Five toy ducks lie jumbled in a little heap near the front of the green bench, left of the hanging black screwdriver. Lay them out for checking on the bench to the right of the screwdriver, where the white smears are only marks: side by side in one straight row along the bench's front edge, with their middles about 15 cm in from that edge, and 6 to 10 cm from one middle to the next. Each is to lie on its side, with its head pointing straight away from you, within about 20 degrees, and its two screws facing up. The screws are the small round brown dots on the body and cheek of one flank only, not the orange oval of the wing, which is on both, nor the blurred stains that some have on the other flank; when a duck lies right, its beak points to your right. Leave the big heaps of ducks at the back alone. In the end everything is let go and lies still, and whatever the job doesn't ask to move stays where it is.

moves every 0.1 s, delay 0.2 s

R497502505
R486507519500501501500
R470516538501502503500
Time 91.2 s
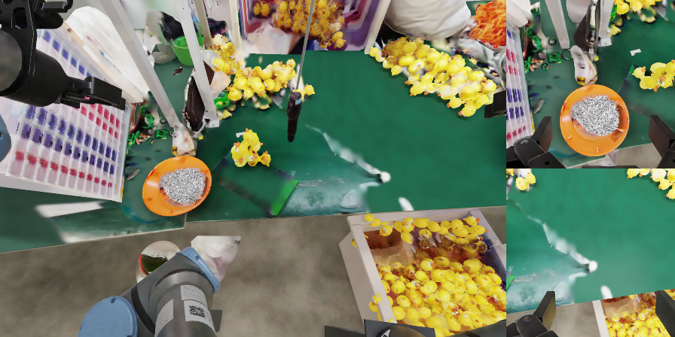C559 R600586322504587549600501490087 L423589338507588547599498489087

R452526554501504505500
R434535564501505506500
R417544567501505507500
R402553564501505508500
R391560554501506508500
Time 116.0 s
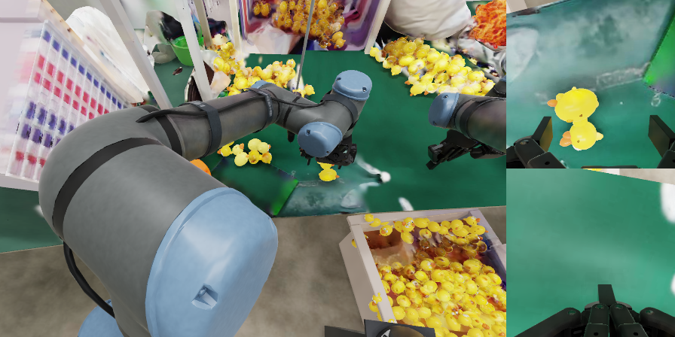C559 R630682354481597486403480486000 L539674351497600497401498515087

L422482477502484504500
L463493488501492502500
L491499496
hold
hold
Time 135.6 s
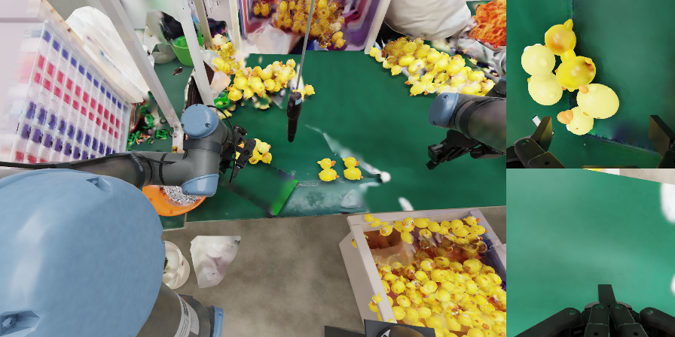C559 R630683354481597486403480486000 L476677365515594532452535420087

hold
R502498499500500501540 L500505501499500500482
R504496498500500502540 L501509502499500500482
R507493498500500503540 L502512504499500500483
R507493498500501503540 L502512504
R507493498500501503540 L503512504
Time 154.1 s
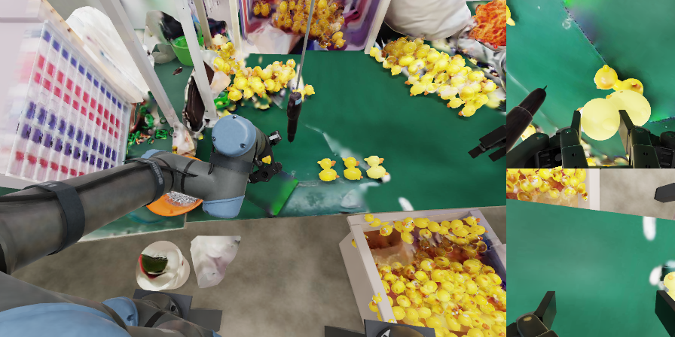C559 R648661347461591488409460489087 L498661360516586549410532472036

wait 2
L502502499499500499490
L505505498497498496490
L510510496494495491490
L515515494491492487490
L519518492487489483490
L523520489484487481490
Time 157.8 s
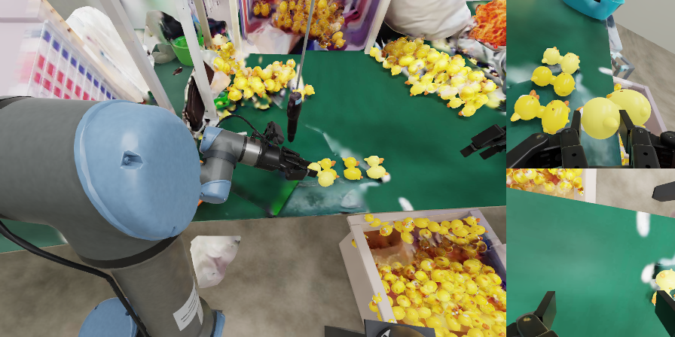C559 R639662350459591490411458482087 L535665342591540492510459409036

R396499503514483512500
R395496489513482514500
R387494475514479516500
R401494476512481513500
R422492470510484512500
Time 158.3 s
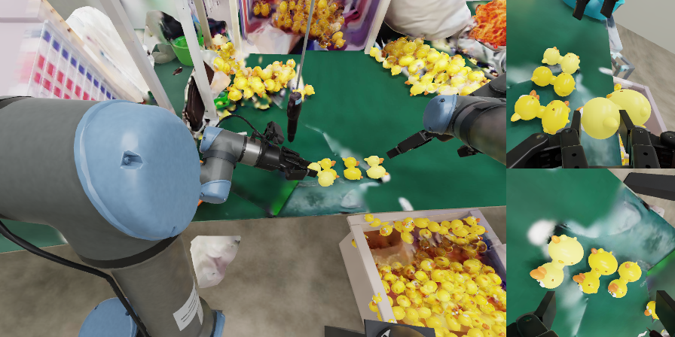C559 R584662351441581495434449445087 L535665342591540492510459409036

R434492467508486511500
R434492465507486511500
R472496484503494505500
R494499496
hold
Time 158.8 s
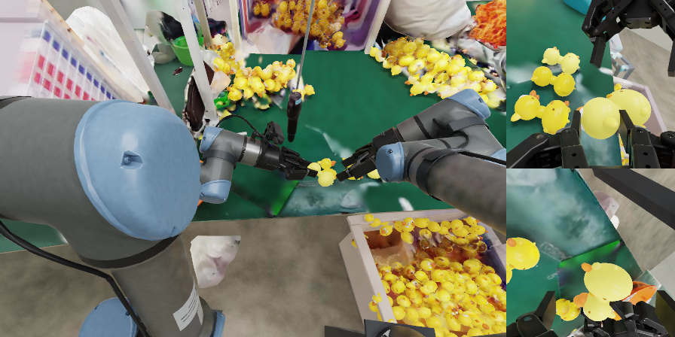C559 R548658336428569489462448424087 L535665342591540492510459409036

hold
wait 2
R498503499499500501481
R495507499498500502481
R491511498498500501482
R489512498
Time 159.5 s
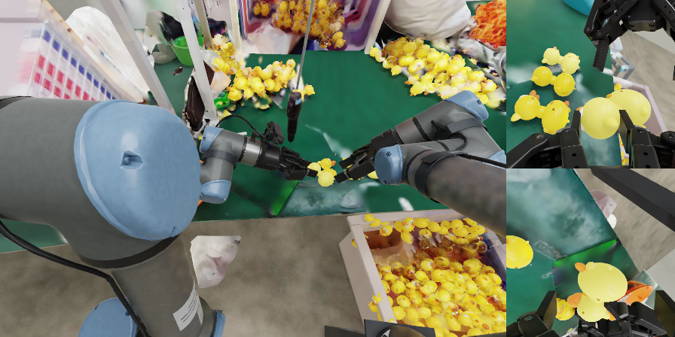C559 R547659336428568489462447424077 L535665342591540492510459409036

R488512498
R488512498
R491510498
R493507499
R495506499
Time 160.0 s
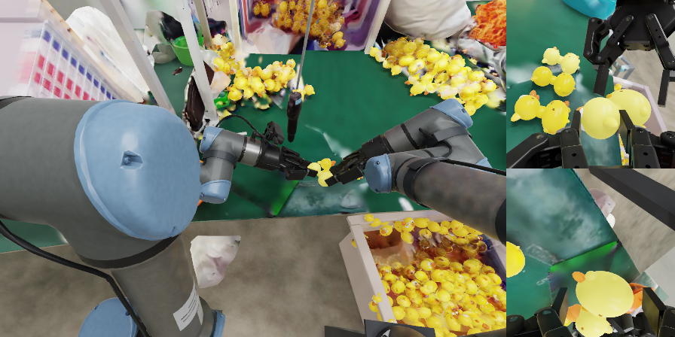C559 R542663335427568488462446424068 L535665342591540492510459409036

R495505499
R497504499
R498503500500500500460
R499503500500500500460
R499502499499500500460
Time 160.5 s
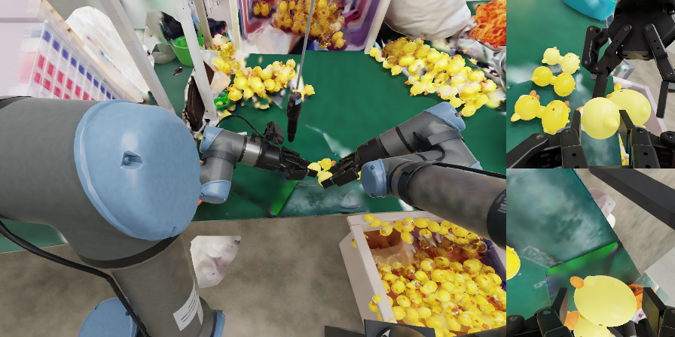C559 R541665335427568488462447424067 L535665342591540492510459409036

R499502499499500500460
R499502499499500500460
R499502499500500500460
L500500500500500500514
L499499500500500500514
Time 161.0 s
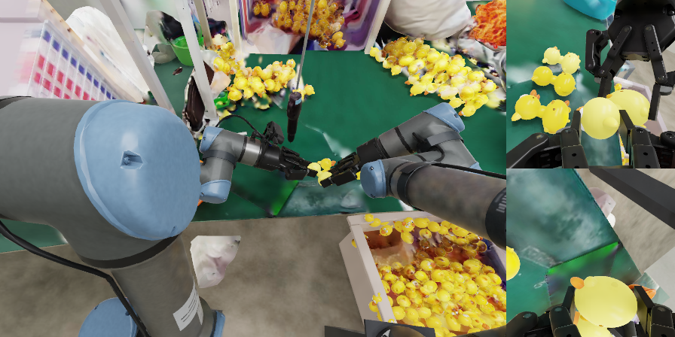C559 R540665335427568488462446424054 L535665343591540492510460409036

L499499500500500500514
L498499500500500500508
R504497500 L498494500
R508493499 L498488500
R511488500 L498484500
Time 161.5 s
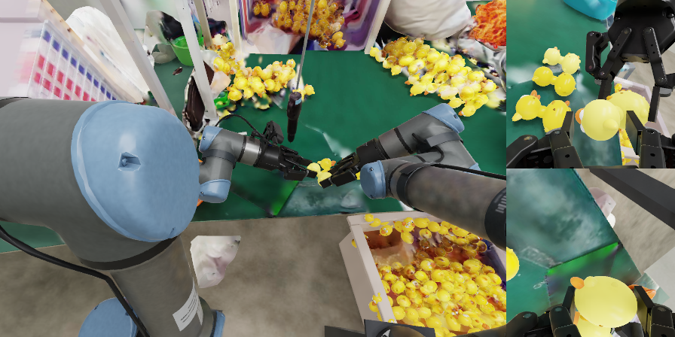C559 R540666334427568488462446425054 L535664343591540492510460409050

R510487500 L498484500
R510487501 L498484500
R508490500 L498488500
R508490500 L498488500500500500537
R509490500 L497487500500500500537
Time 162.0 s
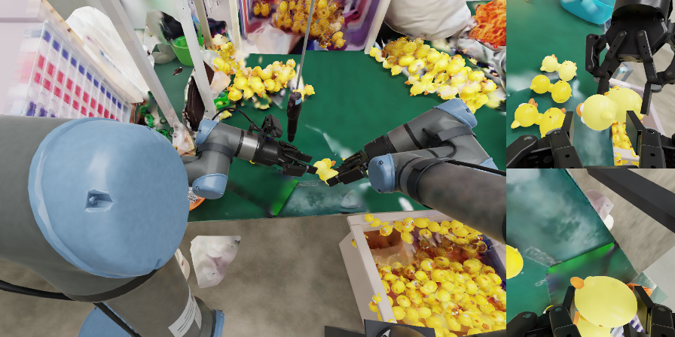C559 R544662334427568488462446425054 L534657343591540492510460409050

R510488501 L497484501500500500536
R507492501 L498490501500500500522
R503495501 L499496500500500500508
hold
hold
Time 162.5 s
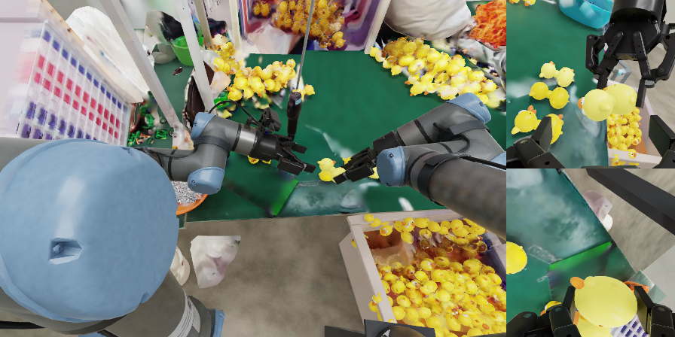C559 R548658334427568488462446425054 L533652343591540492510460409088

hold
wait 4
R507505504500502498490
R528517514501507492490
R559533527502515484490
R589545536503522477490
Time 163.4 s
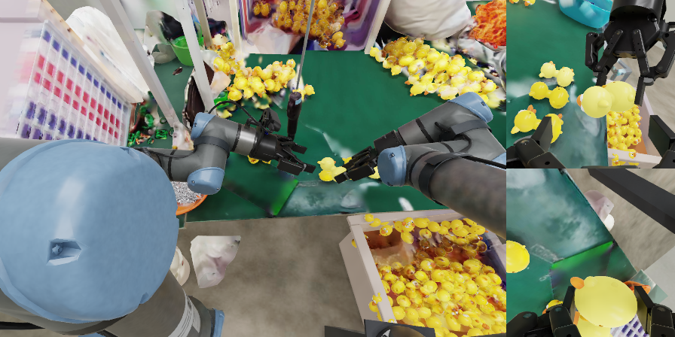C559 R550659335428569490460447425054 L533652343591540492510460409087

R613548539503529473490
R629545536504533471490
R635537527504536472490
R626527516504534475490
R604517506504528481490
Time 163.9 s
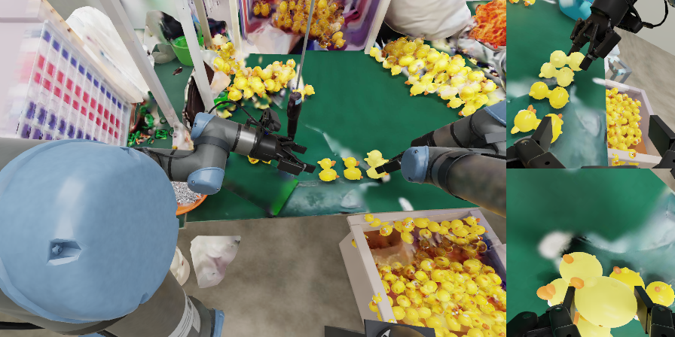C559 R595677352461591518418476448054 L533652343591540492510460409087

R567510501502518488490
R530505499501508495490
R506502500
hold
R499502499
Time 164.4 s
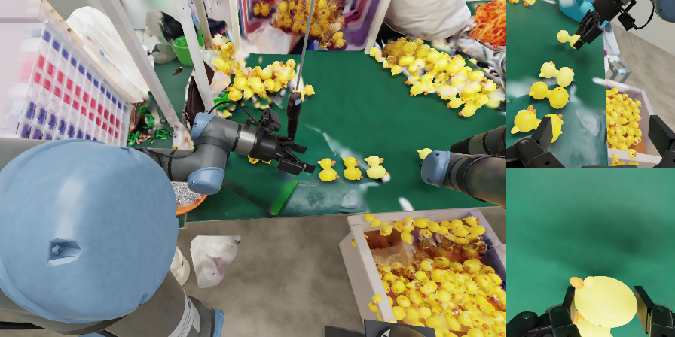C559 R630683355491595530403498477054 L533652343591540492510460409087

R499502499
hold
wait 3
R500505500 L496500500502504502500
R500510500 L493500500504507505500
R500514500 L490498501507510507500
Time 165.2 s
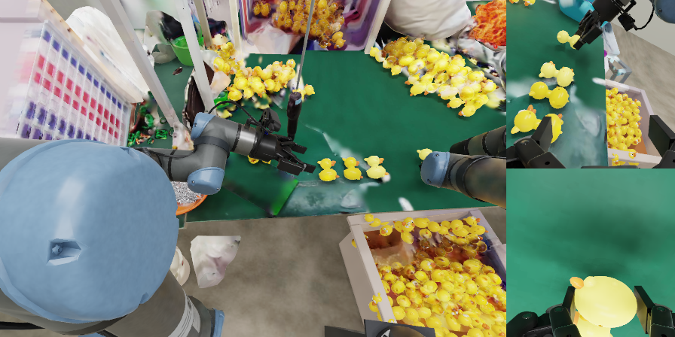C559 R630684355491595530403498477054 L533652343591541492510460409087

R500514500 L490498501507510507500
R500511500 L490498501506510507500
R500508500 L490499501506509507500
R500505500 L490499501506509507500
R500504500 L490499500507510506500
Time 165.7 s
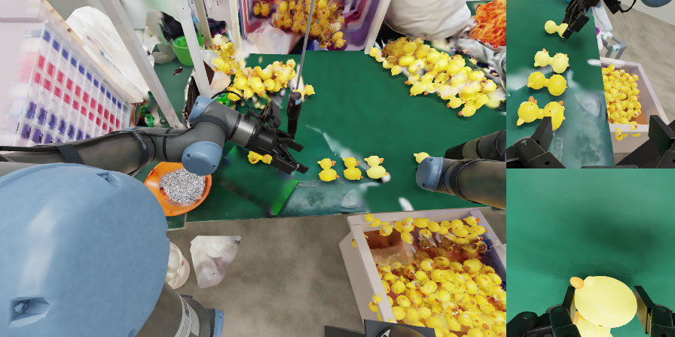C559 R630689355491595530403498477054 L528652343584551483500468405087

R500502500500500500514 L491499500506510507500
R500502500500500500513 L491499499506510507500
R500502499500500500513 L492498500506510507500
R501500499500500500508 L491498500507511506500
R501494498 L491495500506511507500
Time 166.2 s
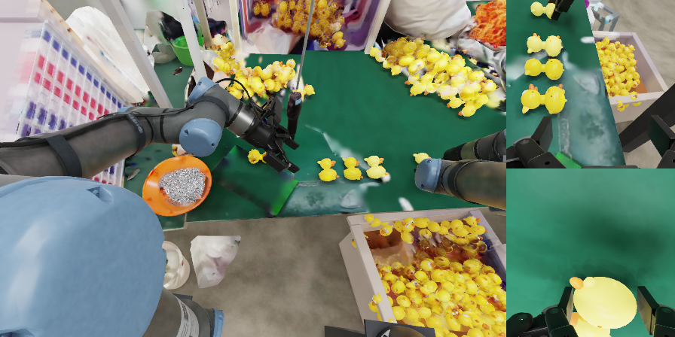C559 R630690355491595531403498477063 L523652343575561476489476404087

R501489497 L491493499506510507500
R502485497 L491490499506510507500
R502485496 L491490499507510507500
R502484496500500499520 L491489500506510507500
R502483497500500499520 L490489500506510507500
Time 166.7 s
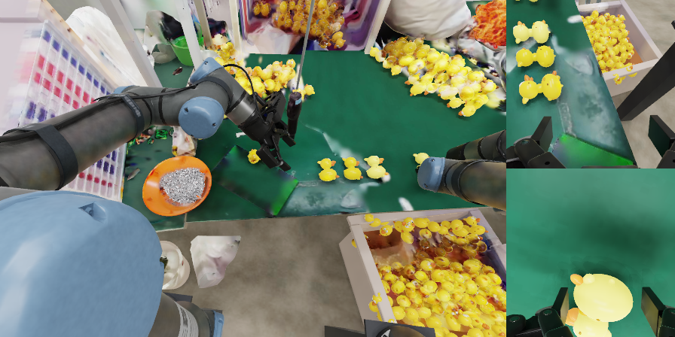C559 R630687354491595530403498477067 L518650343564572471476483404087

R502488498500500500519 L494492500504507504500
R501487499500500500505 L494492500504507504500
R501485499 L493492500505507505500
R501487500 L493492500504507505500
R501493501 L498496499502503502500
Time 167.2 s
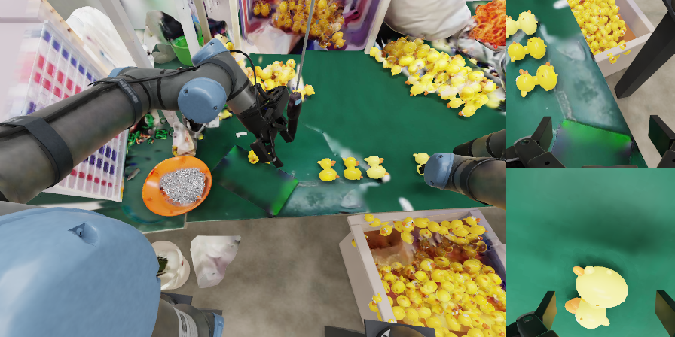C559 R631682353491595530403498477087 L514646343553579469465487407087

R501498501 L501499499
R501498501 L502500499
R501498500
R501498500
R501498500
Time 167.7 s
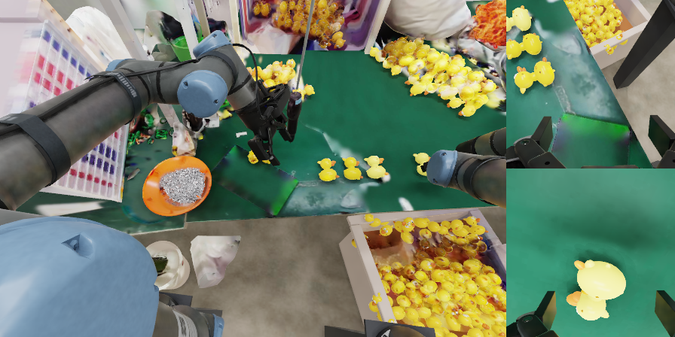C559 R631679352491595530403498477087 L513644343550581469462488408087

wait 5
L494510510503503502500
L477536534508510508500
L455567562513519514500
L438586578515524519500
L437583574513524518500
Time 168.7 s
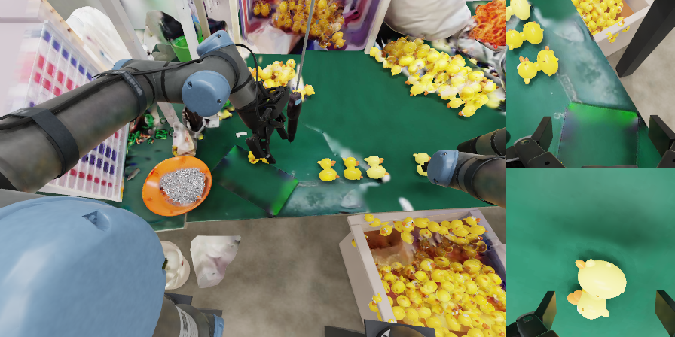C559 R631679352491595530403499477087 L508652350542586471455492411087

L452560552509517514500
L476530524504508506500
L492509506
L498502500
L498501500
